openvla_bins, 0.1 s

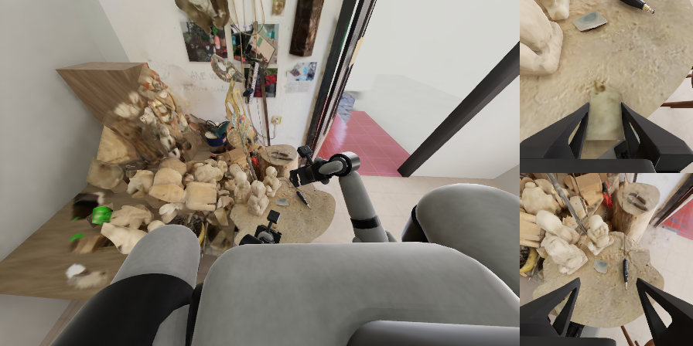R 175 17 627, -21 17 96, 94 -25 25, 89. L 57 275 653, 35 21 91, 88 27 -39, 48. Base. Camera 709, 0 -70 -72

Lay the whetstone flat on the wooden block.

128 128 128 128 128 128 253 127 128 130 129 128 129 15 128 128 128
